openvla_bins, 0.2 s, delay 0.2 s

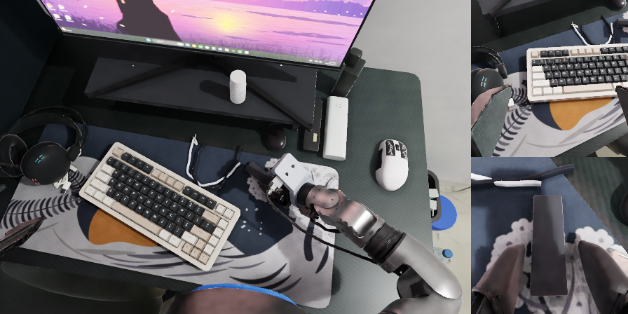R 72 47 686, -63 -26 73, 63 -72 29, 43. L -320 71 451, 48 -41 77, 83 51 -24, 82. Camera 670, 0 -37 -93

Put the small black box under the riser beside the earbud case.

128 127 128 128 128 128 0 128 128 128 128 128 128 255
